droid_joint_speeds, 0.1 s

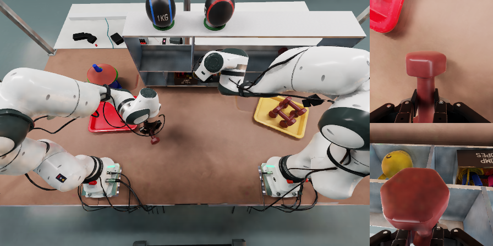R joints 71 17 -32 -113 -51 146 -98, 578 -128 268, 67 -12 -74, 4 99 -13, 27. L joints -34 5 -17 -150 -1 139 -80, 212 241 70, -21 16 -97, 48 -85 -24, 26. Camera -46 20 935, 35 1 -94, 0 -100 -1

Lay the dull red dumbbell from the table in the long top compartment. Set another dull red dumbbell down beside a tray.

[-0.45, 0.49, 0.19, 0.54, 0.30, 0.16, -0.31, 1.00, -0.04, 0.11, 0.04, 0.00, 0.11, 0.11, -0.10, 1.00]
